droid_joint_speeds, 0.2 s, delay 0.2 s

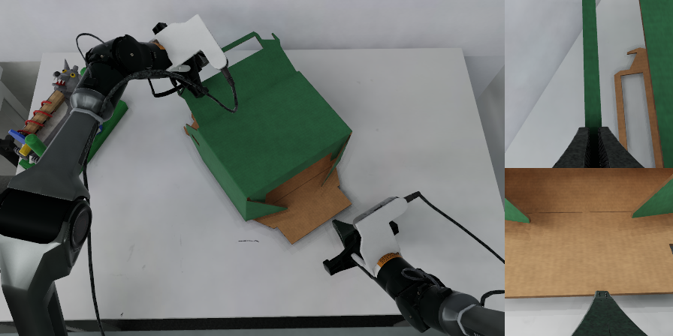R joints 28 84 -9 -3 -34 0, 252 -150 48, 70 43 -57, 52 -85 0, 0. L joints -13 119 -107 -33 44 67, 538 103 170, 55 -43 -71, -79 -54 -29, 9. Camera 4 -3 850, 42 1 -91, 0 -100 -1

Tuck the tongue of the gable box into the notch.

[-0.01, 0.11, -0.07, -0.01, 0.09, -0.01, 1.00, 0.00, 0.00, 0.00, 0.00, 0.00, 0.00, 1.00]
